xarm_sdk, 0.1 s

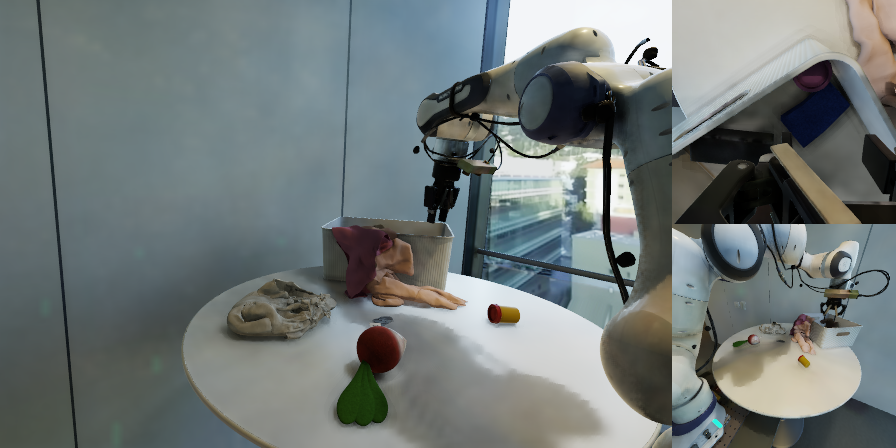R 586 -403 203, 13 1 -99, 0 100 1, 53. Camera 32 486 331, 73 -66 -15, -67 -74 4
arm.set_servo_cartesian([585.7, -403.4, 202.5, 179.4, 7.7, 179.9])
arm.set_gripper_position(513)

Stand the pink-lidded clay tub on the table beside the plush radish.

arm.set_servo_cartesian([613.0, -412.2, 164.3, 181.4, 0.4, 173.2])
arm.set_gripper_position(511)
